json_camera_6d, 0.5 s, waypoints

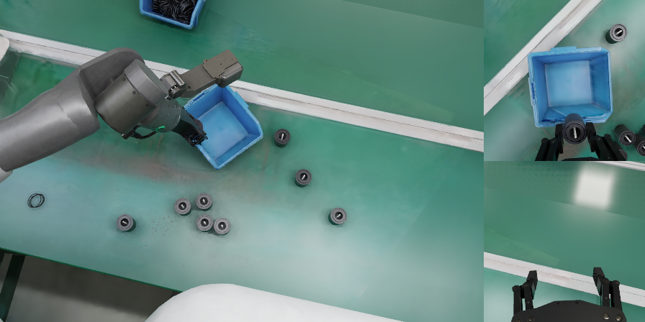R 445 -61 737, -3 -62 79, 100 -6 -1, 72. L -84 -61 829, 22 7 97, 60 77 -20, 30. Camera 903, 0 -25 -97
{"right": {"position": [0.445, -0.061, 0.737], "rotation": [-0.055, -0.784, -0.618, 0.998, -0.059, -0.014], "gripper": 0.072}, "left": {"position": [-0.084, -0.061, 0.829], "rotation": [0.765, -0.632, -0.129, 0.604, 0.772, -0.199], "gripper": 0.030}}

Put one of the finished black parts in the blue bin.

{"right": {"position": [0.445, -0.061, 0.737], "rotation": [-0.055, -0.784, -0.618, 0.998, -0.059, -0.014], "gripper": 0.072}, "left": {"position": [-0.069, -0.068, 0.837], "rotation": [0.762, -0.636, -0.120, 0.610, 0.768, -0.196], "gripper": 0.024}}
